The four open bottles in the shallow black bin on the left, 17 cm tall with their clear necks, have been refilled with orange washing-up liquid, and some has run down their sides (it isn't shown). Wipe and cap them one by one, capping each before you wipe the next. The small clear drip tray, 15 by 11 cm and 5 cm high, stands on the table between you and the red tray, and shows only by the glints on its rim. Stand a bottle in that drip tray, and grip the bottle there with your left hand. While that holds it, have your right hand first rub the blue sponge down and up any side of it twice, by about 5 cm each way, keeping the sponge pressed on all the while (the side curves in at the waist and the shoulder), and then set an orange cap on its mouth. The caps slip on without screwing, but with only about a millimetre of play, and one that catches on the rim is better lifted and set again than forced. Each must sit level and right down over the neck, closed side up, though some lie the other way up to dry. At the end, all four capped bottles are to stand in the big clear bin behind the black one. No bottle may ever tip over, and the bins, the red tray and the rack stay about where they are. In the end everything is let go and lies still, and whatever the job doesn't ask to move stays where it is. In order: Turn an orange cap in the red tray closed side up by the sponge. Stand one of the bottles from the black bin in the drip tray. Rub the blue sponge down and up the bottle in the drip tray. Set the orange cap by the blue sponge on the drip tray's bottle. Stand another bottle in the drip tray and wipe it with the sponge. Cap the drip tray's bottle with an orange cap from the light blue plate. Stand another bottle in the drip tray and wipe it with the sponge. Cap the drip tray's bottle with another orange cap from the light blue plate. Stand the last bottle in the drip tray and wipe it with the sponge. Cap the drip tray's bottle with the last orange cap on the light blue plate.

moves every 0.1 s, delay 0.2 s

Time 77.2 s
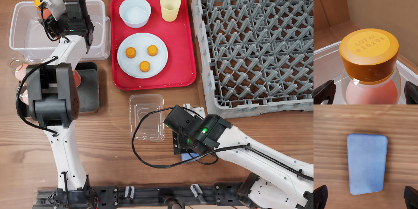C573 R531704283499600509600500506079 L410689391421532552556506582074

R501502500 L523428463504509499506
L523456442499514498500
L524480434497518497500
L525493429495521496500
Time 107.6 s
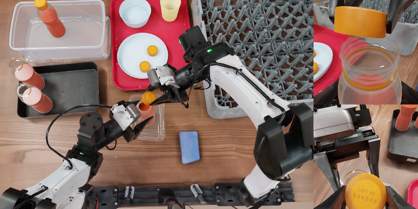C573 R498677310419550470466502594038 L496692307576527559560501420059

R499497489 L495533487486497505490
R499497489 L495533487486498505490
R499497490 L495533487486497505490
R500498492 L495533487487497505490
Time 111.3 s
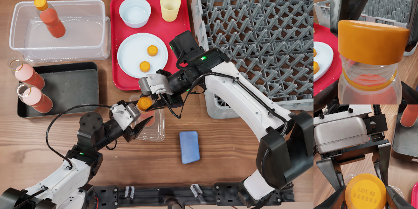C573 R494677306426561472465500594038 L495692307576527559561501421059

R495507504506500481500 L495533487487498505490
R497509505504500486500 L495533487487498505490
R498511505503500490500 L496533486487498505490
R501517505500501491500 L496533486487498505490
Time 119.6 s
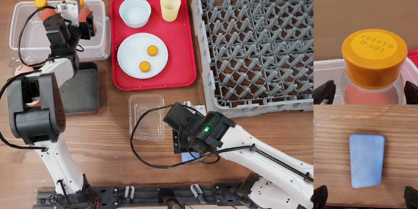C573 R531698283499600509600500506079 L439691393510530595599501489074

R501513499 L499445500507500500500
R501509500 L498423495509500501500
R501506500 L497410489508500501500
R500503500 L491416473506496500500
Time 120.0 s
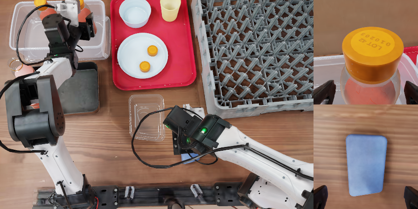C573 R531704283500600509600500506079 L439689391511534593599499489074

L485427461505493500500
L480452444501489499506
L477479433497487497506
L474492428496485497500
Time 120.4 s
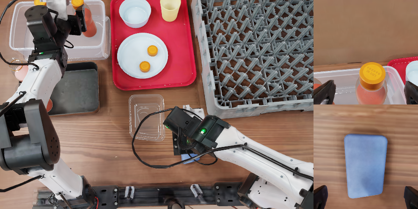C573 R531705283500600509600500506079 L437669381508533594600500491076

L473493427497485498500
L473491427498485499500
L474490428498486499500
L478491429498488500500
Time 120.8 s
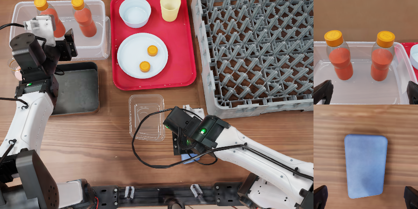C573 R531705283500600509600500506079 L430669357497539592600499504080

L482492430499491500500
L482493430499491500500
L481494431498491500500
L483495432498491501500
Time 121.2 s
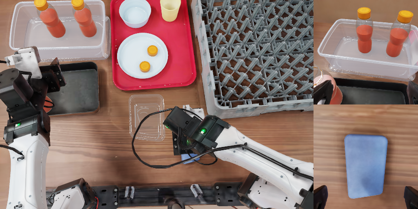C573 R531705283500600509600500506079 L422668331484544588598499518080

L484495433499492501500
L485503455500495502500
L487511478501498502500
L494515499
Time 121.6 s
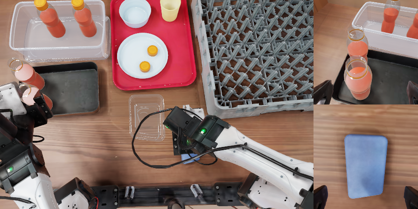C573 R531705283500600509600500506079 L413668307471548583594499534080

L498516508
L501509508
L503505504
L504501503
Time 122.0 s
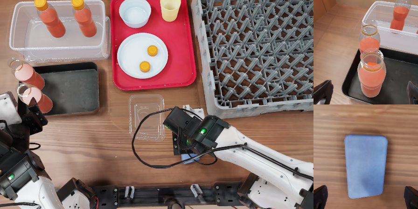C573 R531705283500600509600500506079 L409672304468547582594501535080

L504498503
L505498502
L505498502
L505498502
L505498502
L505498502
L505498502
L504498502
L503498501
L502498501
L502498501
L502498501
L502498501
L502499501
L502498501
L502498501
L502499501
L502499501
L502498501
L502499501
L502499501
L501499500
R500509501500501500500 L500507507502500501500
R499519502 L499515513505500502500
R502530500499502499500 L498527519506500501500
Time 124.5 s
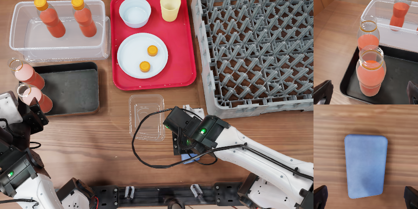C573 R531705283500600509600500506079 L409673305470548582594500535080

R504535498 L495536521506498499500
R505531498 L494540520505497497500
R505526497 L494541517504497497500
R504518498 L494534513503496497500
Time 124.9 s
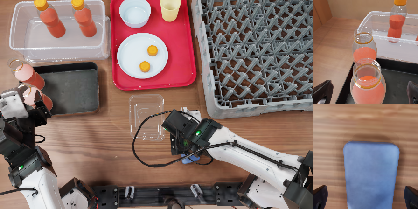C573 R530715284498599510600501506079 L408679313470535589595504531080

R504513499 L495531511502497497500
R503507499 L496524507501497496500
R503503500 L497519504500497496500
R502501500499501500491 L498511502500497497491
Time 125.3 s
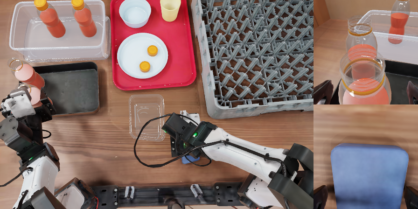C573 R531721283499600509600500506079 L407688319469528591595503531080

R502501500499501500491 L498507501500497497491
R502501500500501500482 L498505499499497498482
R502501500500502500482 L498504499499497498482
R502501500499502500482 L499504499499498498482
